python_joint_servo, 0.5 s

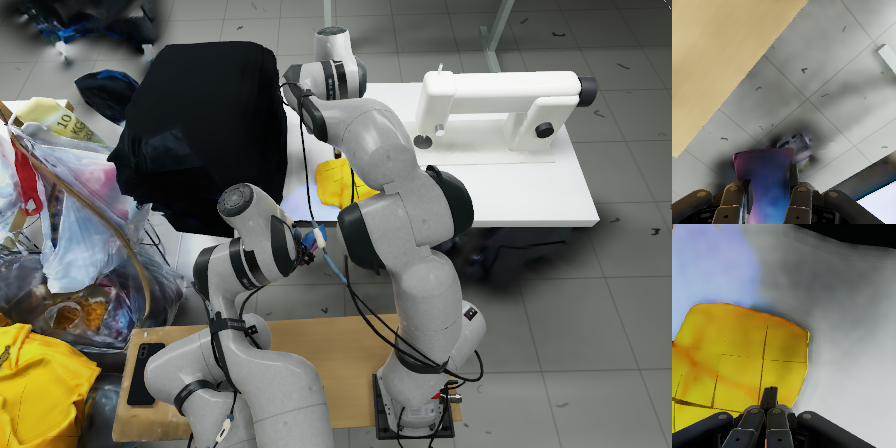R joints 42 19 -28 -93 10 98 -96, 565 -42 814, -19 -2 -98, 94 29 -18, 1. L joints 23 -79 -42 -165 -56 95 -122, 260 51 806, 15 -24 -96, 71 70 -7, 31. Camera -149 -38 1696, 48 1 -88, -2 -100 -2
right.servo_j([0.725, 0.330, -0.492, -1.616, 0.179, 1.716, -1.682])
right.gripper.move(0.001)
left.servo_j([0.404, -1.374, -0.727, -2.872, -0.983, 1.655, -2.135])
left.gripper.move(0.031)

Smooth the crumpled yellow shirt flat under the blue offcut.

right.servo_j([0.727, 0.328, -0.490, -1.621, 0.181, 1.726, -1.679])
right.gripper.move(0.002)
left.gripper.move(0.000)
